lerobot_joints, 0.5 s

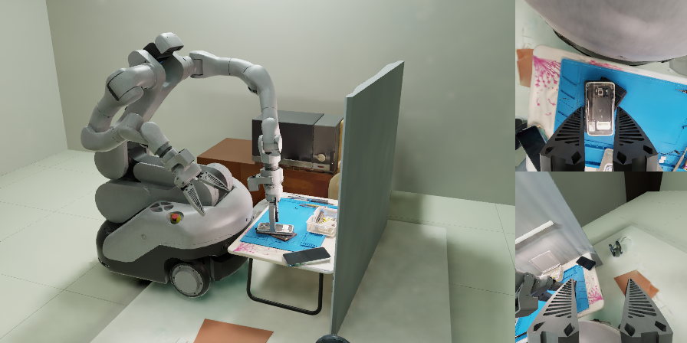R joints -101 13 27 -168 56 -68 -24, 336 -282 217, 76 -3 -65, -33 -88 -34, 119. L joints -39 4 130 -73 0 -9 -50, 476 -30 37, 7 1 -100, -16 99 0, 77. Camera 968 -1615 867, -31 88 -34, 94 34 0
{"right_j1.pos": -100.6, "right_j2.pos": 12.6, "right_j3.pos": 27.0, "right_j4.pos": -168.4, "right_j5.pos": 55.6, "right_j6.pos": -67.6, "right_j7.pos": -24.3, "right_grip.pos": 99, "left_j1.pos": -38.7, "left_j2.pos": 3.7, "left_j3.pos": 129.7, "left_j4.pos": -73.0, "left_j5.pos": 0.3, "left_j6.pos": -8.9, "left_j7.pos": -50.3, "left_grip.pos": 64}

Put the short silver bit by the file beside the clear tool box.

{"right_j1.pos": -100.6, "right_j2.pos": 12.6, "right_j3.pos": 27.0, "right_j4.pos": -168.4, "right_j5.pos": 55.6, "right_j6.pos": -67.6, "right_j7.pos": -24.3, "right_grip.pos": 99, "left_j1.pos": -43.3, "left_j2.pos": 6.3, "left_j3.pos": 128.5, "left_j4.pos": -78.9, "left_j5.pos": -1.5, "left_j6.pos": -7.6, "left_j7.pos": -52.3, "left_grip.pos": 52}
